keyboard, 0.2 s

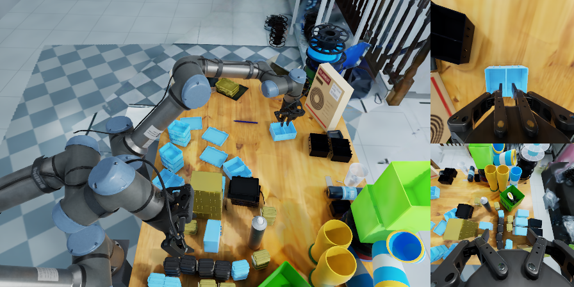R -59 730 305, 48 88 -2, -2 -1 -100, 88. L 361 1080 1043, 0 100 0, -99 0 -16, 25. Camera 1159, 0 77 64, 100 0 0

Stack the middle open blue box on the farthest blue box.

L> a3 r1 s6 e1 x1
